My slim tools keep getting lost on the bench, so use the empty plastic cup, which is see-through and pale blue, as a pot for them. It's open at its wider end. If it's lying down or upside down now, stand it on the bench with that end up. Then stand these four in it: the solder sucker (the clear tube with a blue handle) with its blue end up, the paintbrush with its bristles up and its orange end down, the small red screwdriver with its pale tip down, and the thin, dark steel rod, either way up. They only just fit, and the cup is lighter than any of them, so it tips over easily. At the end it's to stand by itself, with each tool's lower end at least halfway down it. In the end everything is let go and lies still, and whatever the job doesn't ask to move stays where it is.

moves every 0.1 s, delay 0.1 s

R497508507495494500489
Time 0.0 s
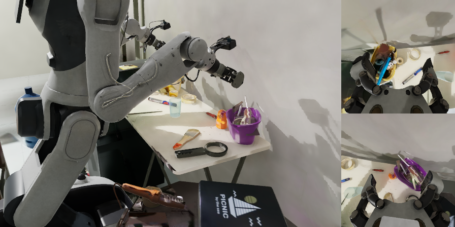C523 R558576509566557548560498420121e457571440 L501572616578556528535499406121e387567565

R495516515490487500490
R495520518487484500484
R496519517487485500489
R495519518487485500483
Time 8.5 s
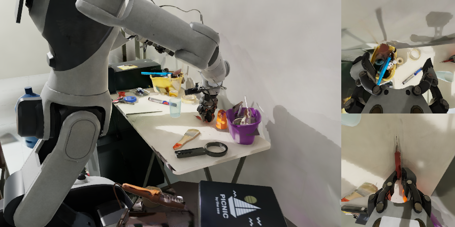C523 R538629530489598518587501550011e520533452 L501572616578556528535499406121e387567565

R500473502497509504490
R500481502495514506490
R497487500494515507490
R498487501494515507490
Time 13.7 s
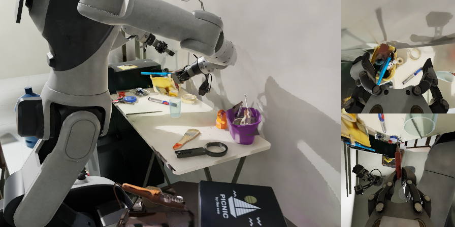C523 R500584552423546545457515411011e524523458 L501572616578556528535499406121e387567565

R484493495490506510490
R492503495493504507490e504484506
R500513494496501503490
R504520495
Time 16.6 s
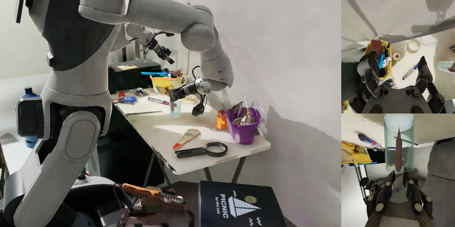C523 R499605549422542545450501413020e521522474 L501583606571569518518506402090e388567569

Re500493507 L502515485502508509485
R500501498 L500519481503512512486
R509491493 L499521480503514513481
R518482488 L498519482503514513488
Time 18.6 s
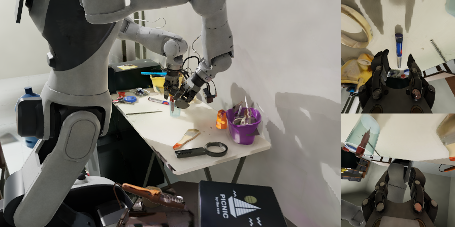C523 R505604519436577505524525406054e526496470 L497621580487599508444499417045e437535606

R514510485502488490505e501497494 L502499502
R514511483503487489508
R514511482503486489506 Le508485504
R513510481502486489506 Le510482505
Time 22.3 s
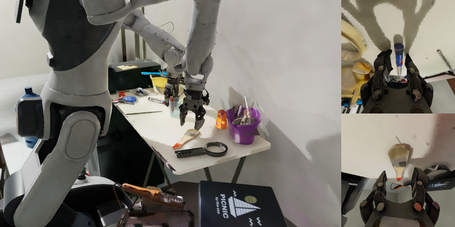C523 R519621496490598484586501449066e525489470 L497630580487599509445500417018e448523604

L498501501500500501484
L499501501500500501484
L499501501500500500484
hold
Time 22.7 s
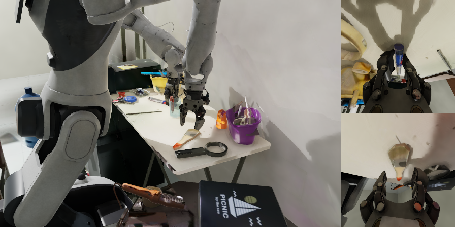C523 R519621496490598484586501449066e525489470 L497630580487599509444500417017e448523604

L498501501
hold
hold
hold
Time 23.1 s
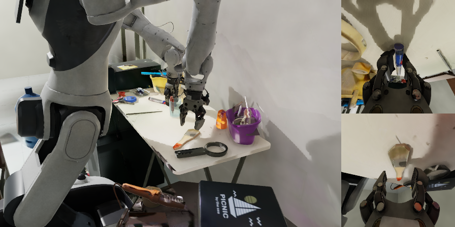C523 R519621496490598484586501449066e525489470 L497630580487599508444500417017e447522606

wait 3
L500486500499500499490
L501472499498500497490
L507468495495499490490
L509473492493499484490
L507477492492500483490
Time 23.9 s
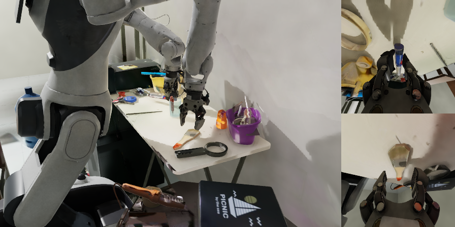C523 R519621496490598484586501449066e525489470 L498620579499600503445502416017e441517613

L507477491492500484490
L508476491492500483490
L508476491491500483490
L507477491491500483490
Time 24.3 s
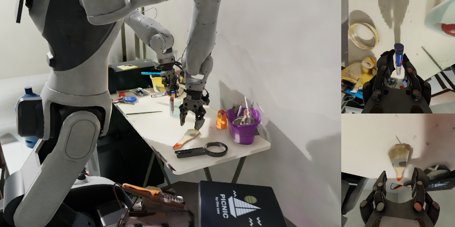C523 R519621496490598484586501449066e525489470 L501611575523597491446505416017e430514622

L507478492492499484490
L505478491492499484490
L505477492492499484490e468505510
L504476492491499484490e467506509
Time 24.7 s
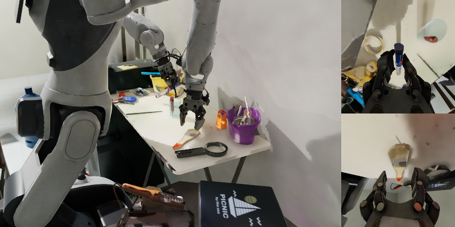C523 R519621496490598484586501449066e525489470 L504604572543588482448508415017e420513626

L504476493491498484490
L504476494491498484490
L504475494491498484490
L504475496491498484490
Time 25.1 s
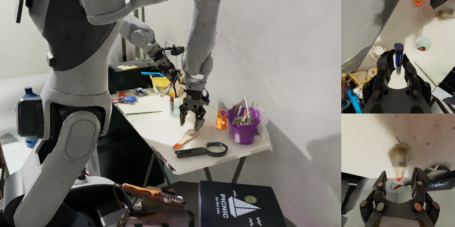C523 R519621496490598484586501449066e525489470 L506592569566570472453509412017e407515629

L503474496491498485490
L503475494490498486490
L503475491489499486490
L502476489489500487490
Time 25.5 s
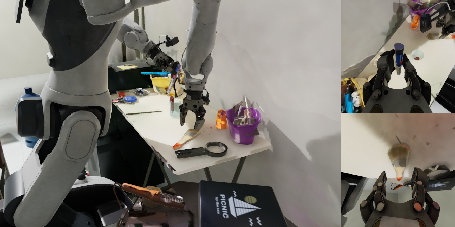C523 R519621496490598484586501449066e525489470 L508583566578552466456507410017e400515630

L501476487488501487490
L501476483486502488490e491511497
L501478481486503490490
L502477481486504490490
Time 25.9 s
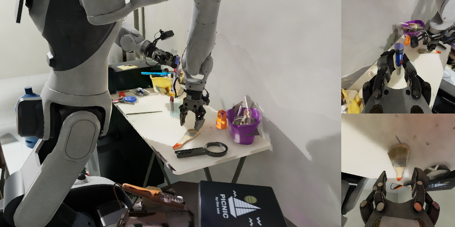C523 R519621496490598484586501449066e525489470 L508572559585527455454497411017e396518629

L503476479486504489490
L502486488491502494490
L501497496497501499490
hold
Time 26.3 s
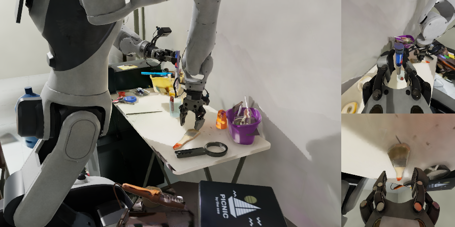C523 R519621496490598484586501449066e525490470 L509566554585514450450490414017e397521628

L502498500
L501498499
L501498499
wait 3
R501514500 L501507496
R501527500500499500500 L501514493
R500524500 L499521493
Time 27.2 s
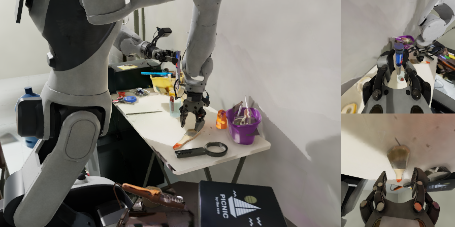C523 R520624496490598484586500449066e525491471 L510567553585513450450490414017e398522627

R499513500 L497524494
R501505501501500500461 L498526496
R501502501501500500461 L498526497
R501500500500500500473 L498526498
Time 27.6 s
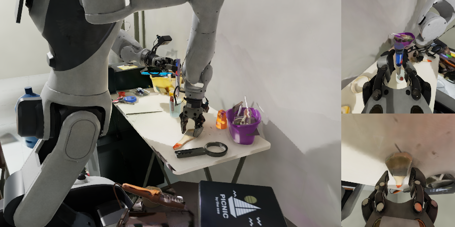C523 R519629497490598485586501450048e525496473 L509577551585513450451491414017e400527625

R502500499500500499480 L498526498
R502500499500500499481 L498517499
R502500499500500499481 L498515499
L499515498
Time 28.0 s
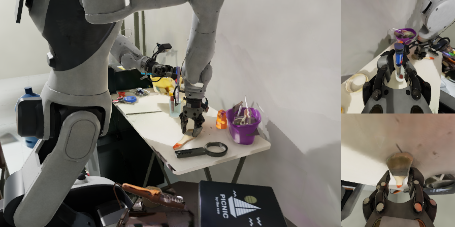C523 R519629497490598485586501450048e525496473 L509583551585513450451490414017e402530623

L498517498
L498510499e497507496
L499508499e496506497
L500508500
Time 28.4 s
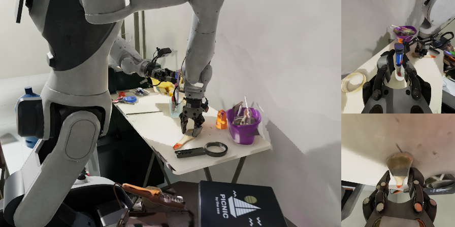C523 R519629497490598485586501450048e525496473 L509588550585513449450490414017e402533622

L500509499
L499508499
L499508499
L499509499
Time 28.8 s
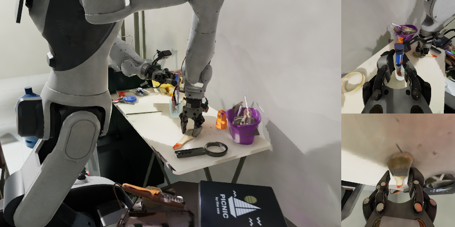C523 R519629497490598485586501450048e525496473 L509591551585513450451490414017e403535621

L498507499
L498504499
hold
hold
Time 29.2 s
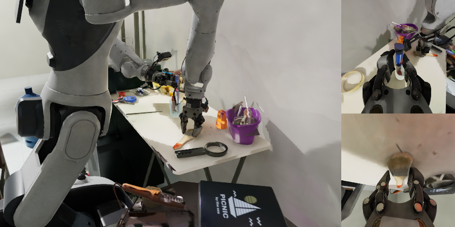C523 R519629497490598485586501450048e525495472 L509593550585513450451490414017e403536620

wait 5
R502486501502499500490 L500500500500500501514
R502472503503499500490 L500500500500500501512
R502472511510496501490 L500499500500500500510
R501479517516493502490
R501483517517493503490
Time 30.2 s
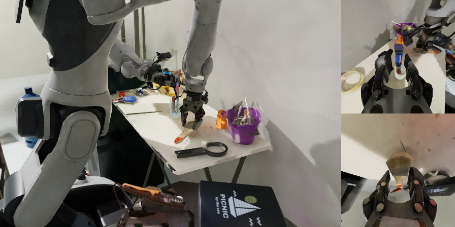C523 R519621500489599497590509457048e525489466 L509593550585514449450490414028e403535620

R502483516516494503490e502493468
R502483517517494502490e501495467 L488495509
R500483518518494503490 L476491516501500500500
R500483517517494503490 L475496513506502499500
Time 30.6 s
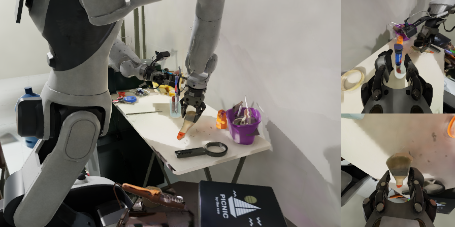C523 R519614508484597520593522470048e526486455 L504591553585514449450491414028e400533622

R502483516517494502490 L479500505510505497500
R501482516517493501490 L486502498514507495500
R500482516517493501490 L490505497516507495500
R499481516517494500490 L491505494516508495500
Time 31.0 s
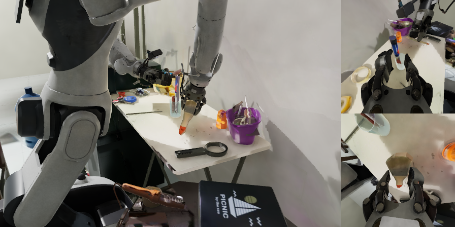C523 R518608515478589540595529487048e525486446 L497592552581519445442509419028e396529624

R499481516517494499490e497506476 L491505494517508494500
R497480516517493499490e497507477 L491505494517508494500
R497479517517493499490 L491505494516508495500
R496480516517493498490 L491505495516508495500
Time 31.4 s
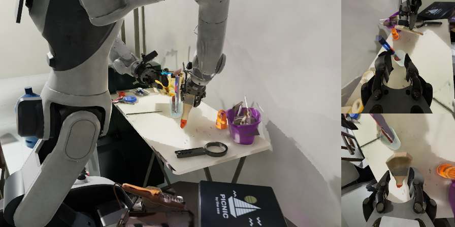C523 R517600521474577558596529505048e525488439 L493595549576527441435533432028e397526626

R496479516517493498490 L491505496517508495500e497496502
R494479515517494499490 L491506496517509496500e497496502
R495480515517494498490 L491506497516509497500
R496481513517494498490 L491506498516509497500
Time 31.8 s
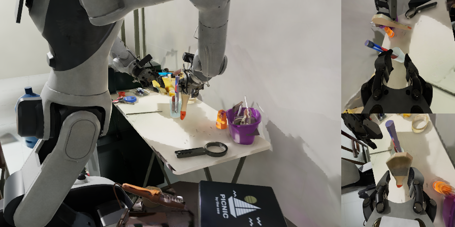C523 R515593527470563571595523519048e524490435 L489597547570536439430549448028e397525626

R496481513517493498490 L490507498516510498500
R497482512516493499490 L491507499516511499500
R496482511516494499490e499518493 L491507500516511499500
R496483510517494499490e499519493 L491507501516510499500
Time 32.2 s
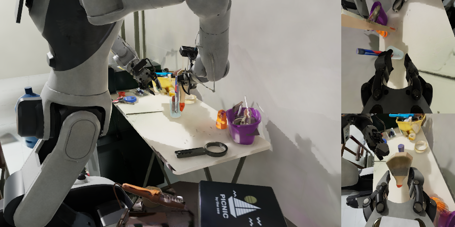C523 R513585533463545581593514534048e524494433 L485601546562549438425560473028e398522628

R496482510517494500490 L490507501515511500500
R496483510517494499490 L491506501515512500500
R495483510517494499490 L492506501515511499500
R494485510517494499490 L491505499515512499500
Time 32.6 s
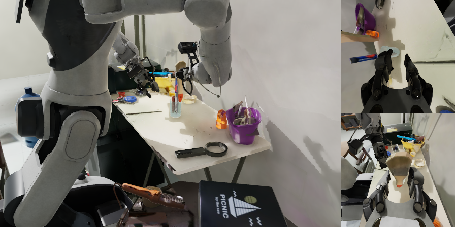C523 R510576537454521586589502546047e524502433 L480605547551565443422563503028e401519629

R495484510517493499490 L490505499515513500500
R497492506509496500490 L492503500514513500500
R500499503 L492503501514513500500
L492503501514513500500e509499499
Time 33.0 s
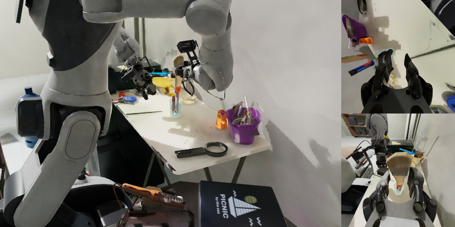C523 R508572540449509586586494551047e525505436 L475608547539577450425558531028e405517629

L491503501514513500500e510499499
L492502500513513500500
L492502500513514500500
L492503501514514500500
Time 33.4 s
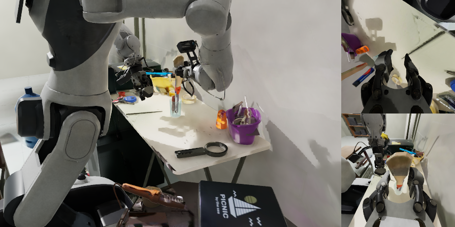C523 R508572540449509586586494551047e525505436 L471610548529587460432548556028e410516628

L491503501514513500500
L491503500513513500500
L491504500513514500500
L491504500514514500500
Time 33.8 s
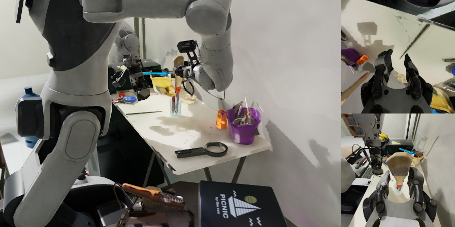C523 R508572540449509586586494551047e525505436 L467612549522593472443536574028e417515627

L490503500514514500500
L490503499513514500500e536489487
L491504500514514500500e540487484
L491504503515515501500
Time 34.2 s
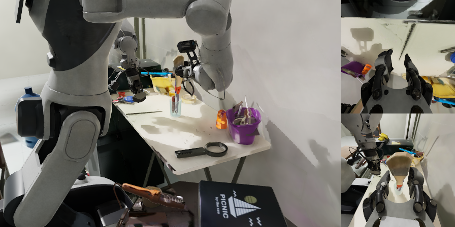C523 R508572540449509586586494551047e525505436 L462614550517598490461516591028e430514622

L490504501514514501500
L493508500509509500500
L497510500505505500500
L499511502503502500500e519491486
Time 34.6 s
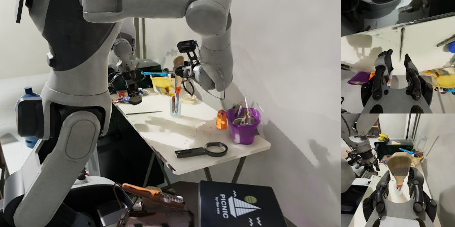C523 R508572540449509586586494551047e525505436 L459617551516599501474503596028e441511615

L498509500e521488485
L501507503502502500500
L501507503502502500500
L500507501
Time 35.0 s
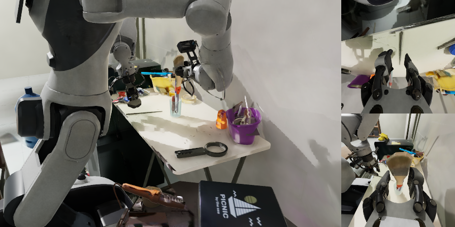C523 R508572540449509586586494551047e525505436 L459620551515599503476501597028e447509611

L499506500502501500500e517491484
L499504500e516489485
L503500502
L502500502
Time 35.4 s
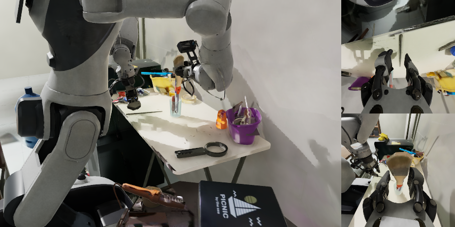C523 R508572540449509586586494551047e525505436 L458622551515599504477500597028e451507607

hold
hold
R498509503
R497518506
R495524506
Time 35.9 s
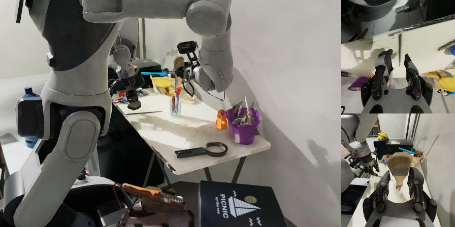C523 R508575541450509586586493551047e525508438 L458622551515599504477499597028e451507607

R495525504
R496526502
R497527501
R497526501
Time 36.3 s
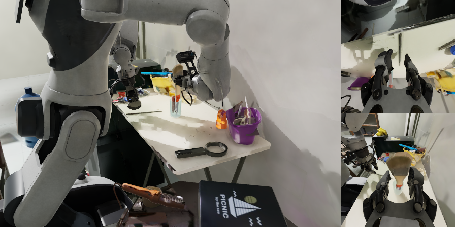C523 R508585542450509586586494551047e525514443 L459622551515599504476499597028e451507607

R497522500e496519505
R497518500e496517502
R499510500
R499508499
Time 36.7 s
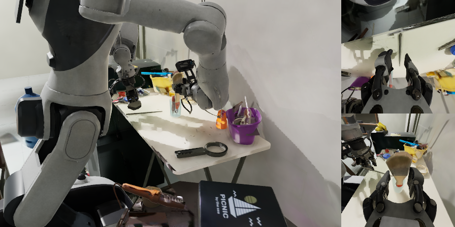C523 R507592543450510586586494551047e524520446 L459622551515599504476499597028e451507607

R499507500
R498509500
R498508500
R498508500
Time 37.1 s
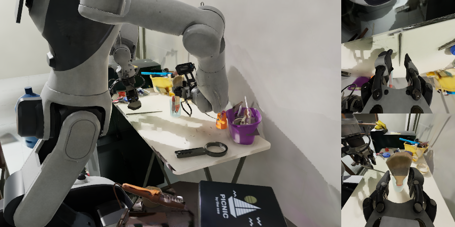C523 R507594543450509586586494551047e524522447 L459622551515599504476499597028e451507607

R498508500
R498507499
R499503499
hold
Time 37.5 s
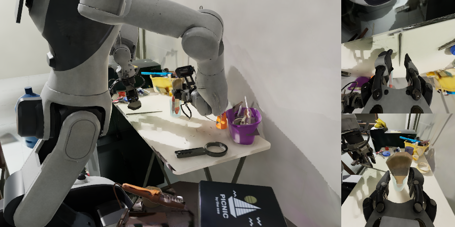C523 R507597543450509586586494551047e523524448 L459622551515599504476499597028e451507607

hold
hold
L500503500
L500506500
L499508500e511494487
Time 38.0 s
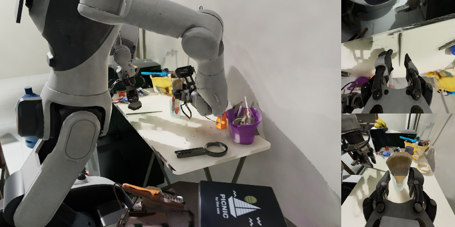C523 R507597543450509586586494551047e523524448 L459623551516599505476499597028e452507606

L498508499e514491484
L501507503
L501507502
L500508501
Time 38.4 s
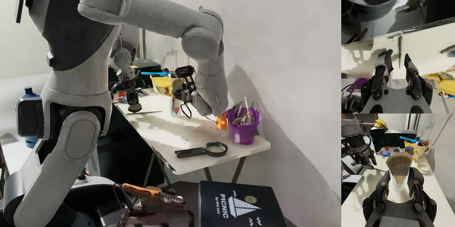C523 R507597543450509586586494551047e523524448 L459626552516599505476499597028e455506602

L498508499e509498488
L498508499e510496486
L500506502
L500505502
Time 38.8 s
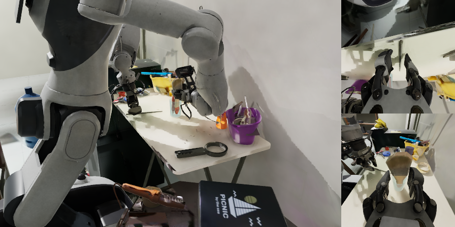C523 R507597543450509586586494551047e523524448 L459629551515599504476499597028e457506599

L499504500
L498505498
L499505499e504500494
L500500500
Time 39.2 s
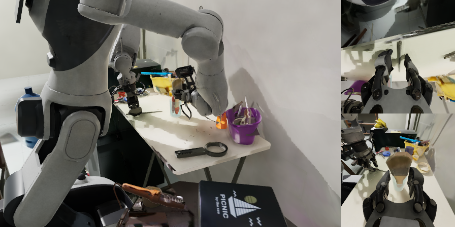C523 R507597543450509586586494551047e523524448 L459630552516599505476499597027e458506598

hold
hold
hold
L500501499500500500473
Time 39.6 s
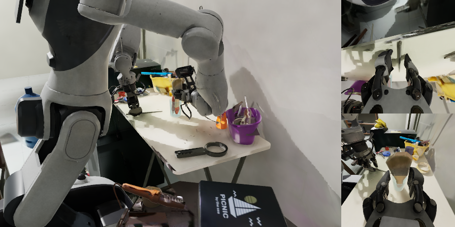C523 R507597543450509586586494551047e523524448 L459630552516599504476499597028e458506597

L500501499500500500473
L499500500500500500484
hold
hold
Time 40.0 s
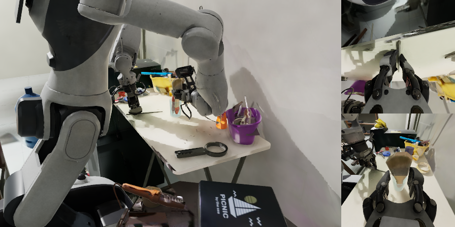C523 R507597543450509586586494551047e523524448 L459630552516599505476499597004e458505597

hold
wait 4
R500501500500500499514 L500486499498499500498
R500500500500500499514 L501472499497497500498
R500500500500500500511 L507473496491493500498
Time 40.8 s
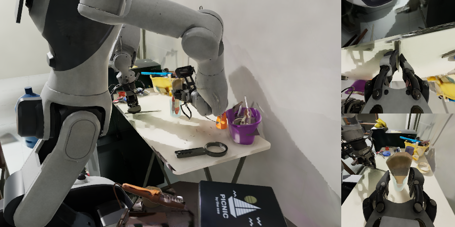C523 R507597543449509586586494551058e523524448 L458625552515599503475501597004e457502600

L511481494486490501498
L511485497485489501498
L512485497485489501498
R508496488 L510486497485489501498
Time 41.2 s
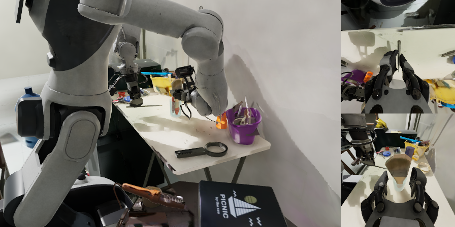C523 R507597543449509586586494551059e523524447 L461619549513598483460521589004e450496609

R515492476 L511486497485489500498
R513494481 L507491499492494500498
R513496480 L505493500494495500498
R514495474 L505491497490493501498
